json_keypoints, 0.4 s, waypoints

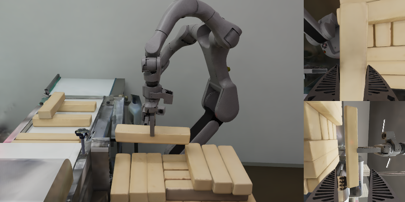R 445 142 169, 45 89 4, -2 -3 100, 94. L 457 297 193, -6 -14 -99, 40 90 -16, 81. Camera 977 1682 876, -33 -88 -34, -94 35 0
{"right": {"points": [390.7, 35.2, 164.0, 446.0, 144.1, 111.4, 444.2, 140.1, 225.7]}, "left": {"points": [464.8, 313.9, 311.7, 477.1, 342.5, 185.3, 436.8, 251.3, 201.0]}}

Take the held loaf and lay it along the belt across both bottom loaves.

{"right": {"points": [384.8, 44.8, 159.1, 438.1, 155.2, 106.8, 435.5, 150.3, 222.9]}, "left": {"points": [462.1, 303.8, 313.5, 473.6, 329.1, 187.3, 434.3, 242.8, 203.0]}}
